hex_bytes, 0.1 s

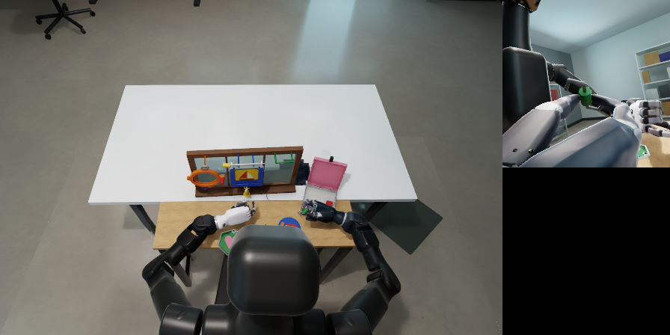R 213 996 477, -80 -47 -38, -51 19 84, 12, tips 1 93 167, 1 130 179, -12 97 120, -32 101 120, -51 103 118. L 1 1117 575, 27 23 94, 96 -14 -24, 31, tips -13 108 156, -14 162 161, 5 116 106, 20 117 104, 41 119 104. Camera 1200, 1 83 56, 100 -1 0

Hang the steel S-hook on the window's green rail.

8097D48388578CC812FFF8008008008008008008008008008008008008008008008398AC7B77B977774698F800800800800800800800800800800800800800800800
